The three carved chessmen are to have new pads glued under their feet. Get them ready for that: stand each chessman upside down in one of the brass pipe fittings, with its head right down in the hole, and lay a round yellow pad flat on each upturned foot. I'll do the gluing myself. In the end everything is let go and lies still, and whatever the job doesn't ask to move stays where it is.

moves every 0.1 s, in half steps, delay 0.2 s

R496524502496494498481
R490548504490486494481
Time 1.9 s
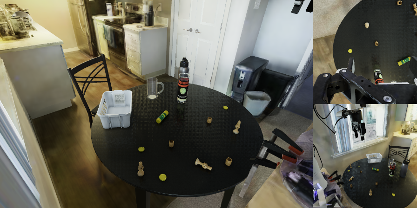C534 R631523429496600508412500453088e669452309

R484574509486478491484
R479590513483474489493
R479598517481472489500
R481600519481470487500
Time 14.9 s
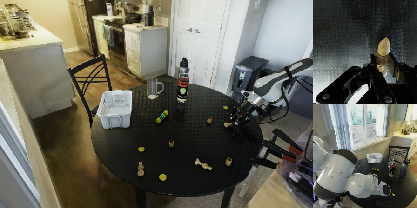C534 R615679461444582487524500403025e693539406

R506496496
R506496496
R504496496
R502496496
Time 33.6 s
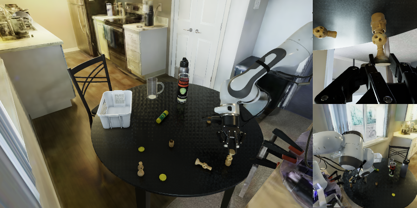C534 R589662390494565425600499492030e664525419

R502494498500500498539
R502492498500500498531
R501464514502500498522
R501436530502500498513
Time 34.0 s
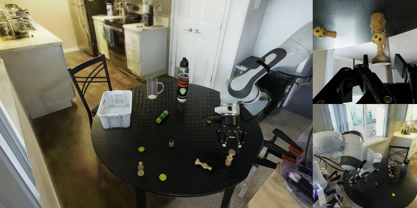C534 R589662390494565425600499492051e665524419

R475428527518496497505
R449432514532494495500
R452454500530494493500
R437478481538494492500
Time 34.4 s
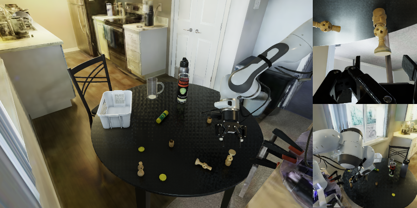C534 R587655393494568427600500493069e665520419

R429498475544492494500
R439506479538494494500
R435508477540494494500
R431512483546494496500
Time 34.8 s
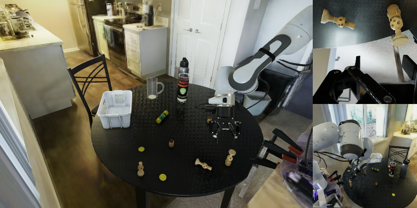C534 R579651392498578437600500496069e660512419

R446512492540496496500
R437510487542496498500
R429508487546496500500
R442506495540498500500e360440452
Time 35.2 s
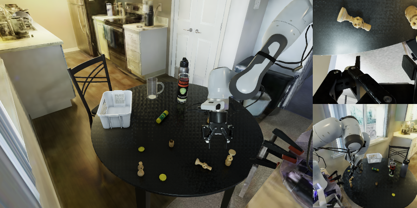C534 R569652386501588452600499501069e645506419

R433504489542496500500e343438433
R423502489546494502500
R411500488550494504500
R401500486552494506500
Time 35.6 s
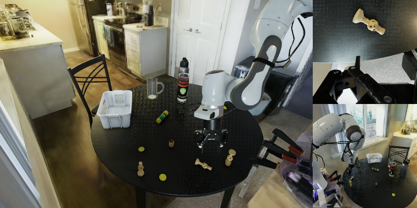C534 R561654382503595468600498505069e626500414

R391500485554494508500
R387500483554494510500
R409498488540496510500
R409500486538496510500
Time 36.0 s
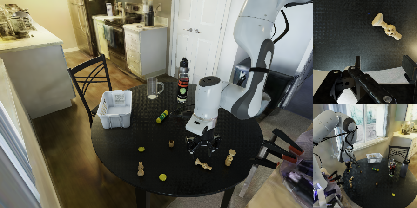C534 R549655378504600496599496510069e601494398

R411504490540496510500
R428506497534498509500
R419508488536496510500
R411510480540494510500
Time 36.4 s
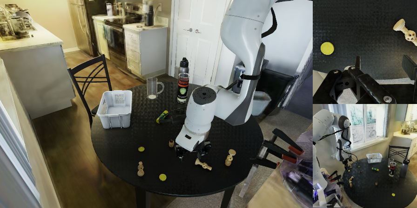C534 R537655375500599517599497514069e587492382

R425512481532496509500e446524416
R417518472534494511500e444536408
R413524468539494512500
R427526475530496511500
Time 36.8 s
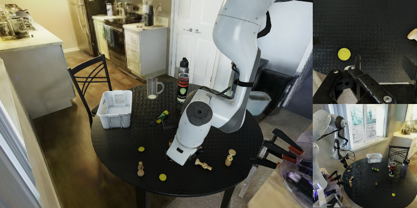C534 R527654373496594535598497518069e580493371

R419530468533494513500
R413532468537494512500
R425532475530494511500
R419534468533494513500
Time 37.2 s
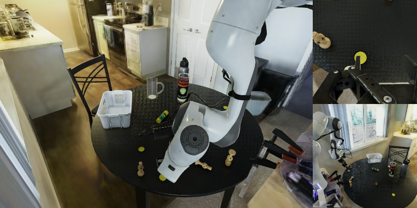C534 R517653369491585552598497521069e574496359

R412534466537492514500
R425532473531494513500
R417536470533492515500
R415540470535492516500
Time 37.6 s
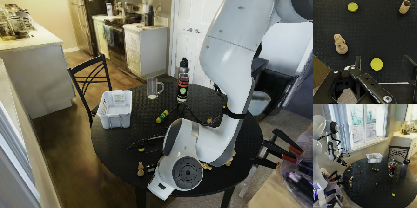C534 R507654366485574566597497525069e570503349

R425538475531494515500
R431550485525494513500
R440556495519496511500
R446556504517496511500
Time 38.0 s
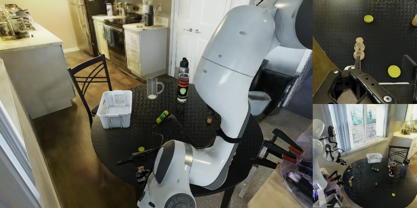C534 R498654363480563575596497528069e568512340

R458550506512496507500
R468548505508498506500
R476544503504498504500
R480540503
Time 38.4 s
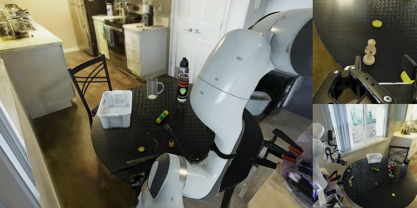C534 R491659364476554580596498530069e567522336

R484536503
R486534501
R488536501
R488538501
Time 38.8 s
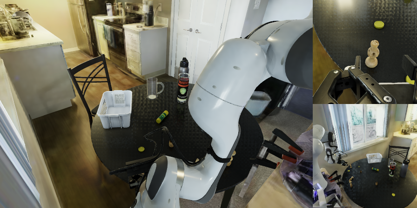C534 R489661366476553581596499529069e567526336

R490536498
R490534494
R492532492
R492528490
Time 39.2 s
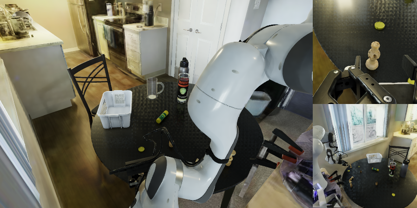C534 R488662368476552582596499529069e567528336

R493528488
R493528488
R493526488
R494520490
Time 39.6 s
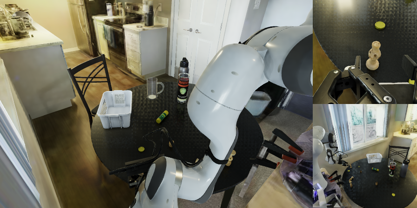C534 R488663368476552582596499529069e567529336

R494510494
R496502496
hold
R500496500
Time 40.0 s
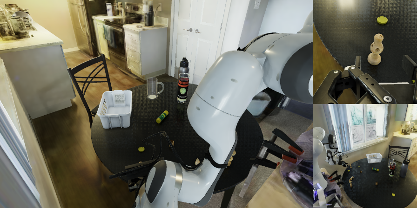C534 R488666367475553581595499530069e567532335

R502496502
R504496502
R504498502
R504498500
R504498500
R504498500
R504498500
R499506514
R495514526
R495516526
R491522530
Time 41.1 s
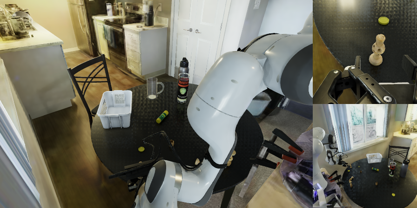C534 R487666368474552581595500531069e567533335

R489526528
R487528529
R487528527
R487528523
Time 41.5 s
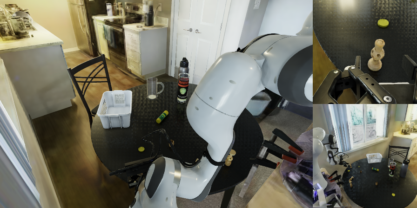C534 R487667371474552581595499531069e567534336

R487526521
R487524519
R487522519
R489522519
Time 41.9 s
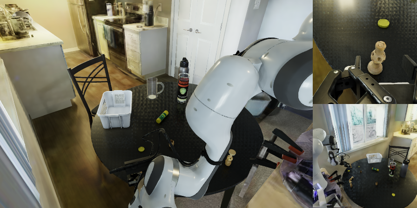C534 R486669374475553581595499530069e567536337

R489518515
R490516510
R492514508
R492514506
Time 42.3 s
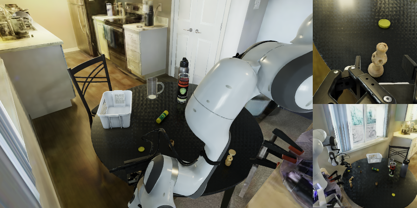C534 R485671376475553581595499530069e568538338

R494512506
R496512506
R498510504
R498506500
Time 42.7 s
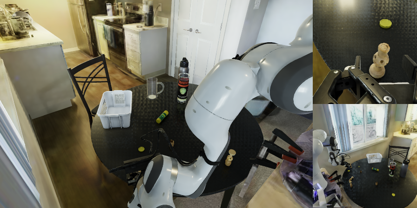C534 R485671376474552581595499531069e568539338

R498502496
R500500494
R500498496
hold
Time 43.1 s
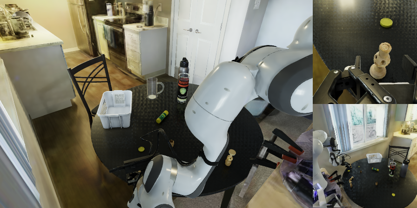C534 R484673377474553581595499531069e568541339

R502498502
R504498502
R504498502
R502498500
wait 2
R502496500500500500460
R502496502500500500460
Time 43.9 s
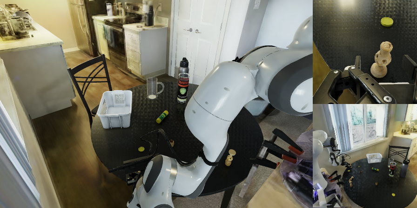C534 R484673377474553581595500531069e568541339

R504496502500500500460
R504496502500500500460
R504496500500500500460
R504496500500500500462
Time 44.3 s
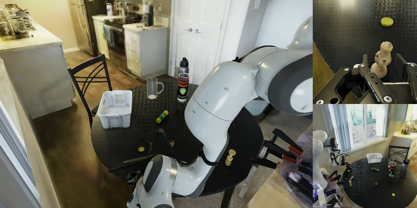C534 R484673377474553581595500531048e568541339

R504496500500500500471
R504496500500500500476
R508468504498502500476
R512440505496502498476
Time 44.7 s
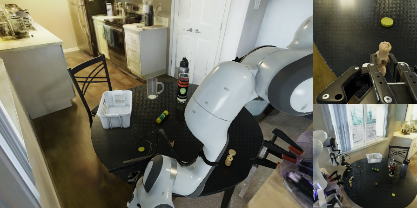C534 R484673377474553581595500531025e568541339

R533438525484510497490
R556444540472516493490
R558462540470516493490
R574480547464520494490
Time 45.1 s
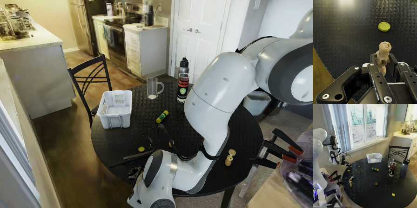C534 R485668378476555580595499530025e567534342

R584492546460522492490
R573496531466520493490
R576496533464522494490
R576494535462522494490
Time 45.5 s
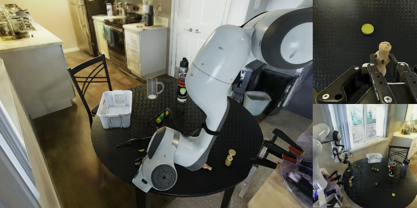C534 R494665387484568572597500522025e568523352

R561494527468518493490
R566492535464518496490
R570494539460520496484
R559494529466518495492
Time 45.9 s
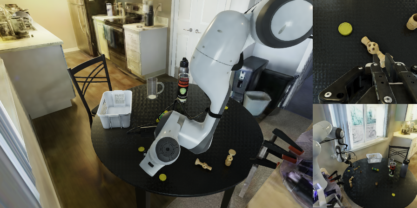C534 R504666393492579561599500513013e571516363

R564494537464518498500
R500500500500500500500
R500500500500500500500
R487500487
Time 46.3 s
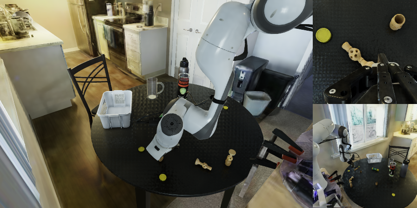C534 R513667400498587549600500505000e575512373

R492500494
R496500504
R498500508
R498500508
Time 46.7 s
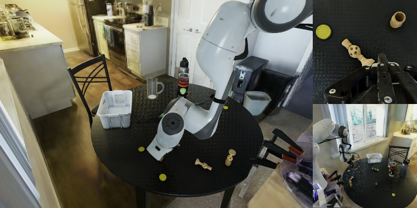C534 R512667398497588548600500507000e575512373

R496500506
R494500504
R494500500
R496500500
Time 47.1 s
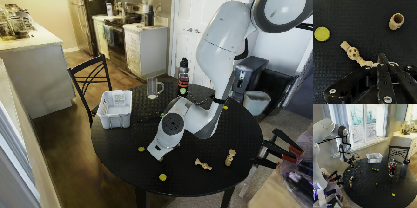C534 R513667399497587549600499507000e575512373

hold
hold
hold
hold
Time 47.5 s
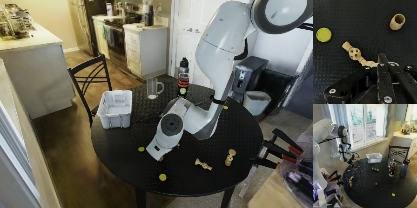C534 R512666399497587550600500506000e574512372

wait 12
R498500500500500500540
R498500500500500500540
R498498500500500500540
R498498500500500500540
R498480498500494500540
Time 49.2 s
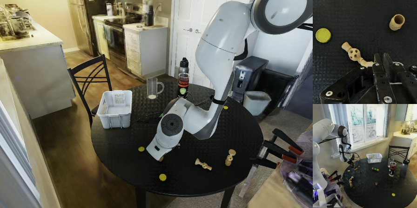C534 R512667399497587550600500506016e574512372

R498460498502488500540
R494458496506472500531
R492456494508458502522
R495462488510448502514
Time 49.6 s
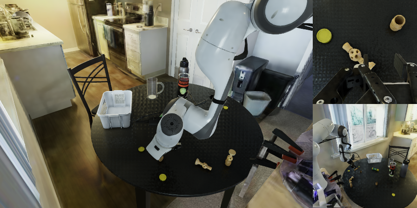C534 R511666399496586550600500507051e574512372

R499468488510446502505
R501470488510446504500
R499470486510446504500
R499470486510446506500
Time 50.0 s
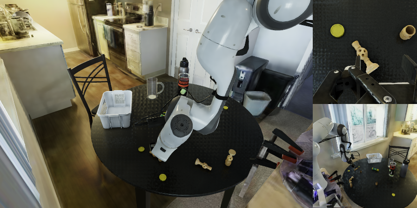C534 R509663399486584552596500527069e575509371

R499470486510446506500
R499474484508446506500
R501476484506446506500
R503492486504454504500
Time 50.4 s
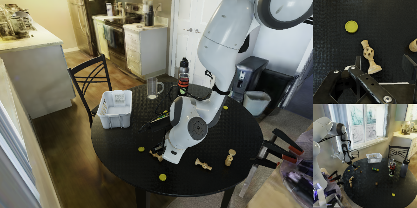C534 R506662398467580551584500554069e574508370

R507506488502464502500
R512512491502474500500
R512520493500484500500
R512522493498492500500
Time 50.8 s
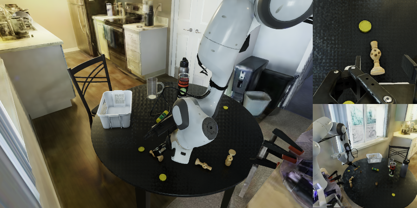C534 R505662397454577545570500572069e574508370

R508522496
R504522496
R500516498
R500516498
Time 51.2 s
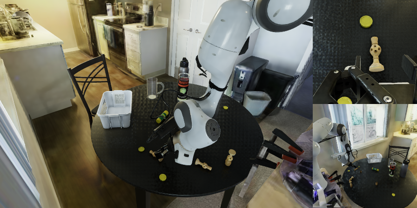C534 R506665396453577544567499574069e574510370

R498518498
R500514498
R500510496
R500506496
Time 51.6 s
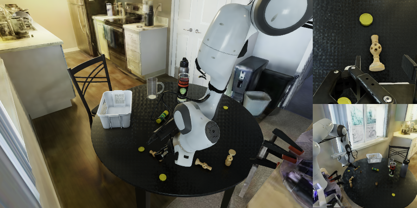C534 R506667396453577544567499574069e574512371

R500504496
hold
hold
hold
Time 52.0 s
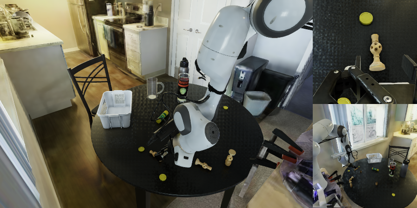C534 R506668396453577544567499574069e574513371

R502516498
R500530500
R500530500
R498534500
